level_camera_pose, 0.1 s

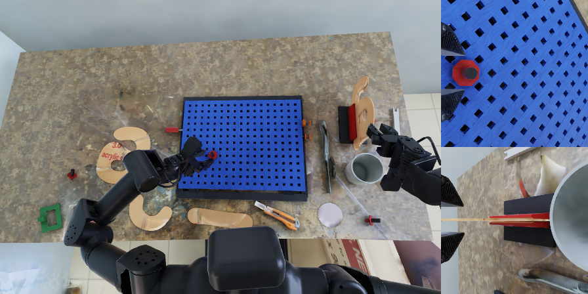R 462 912 325, 6 70 71, -100 0 8, 30. L -158 1057 273, 42 82 38, 68 -1 -73, 40. Camera 1127, -9 95 28, 100 9 0
R616728331506570571400500508030 L461764318542582538568499427040

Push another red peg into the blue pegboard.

R616728331506570571400500508029 L449761319536585538571501430042
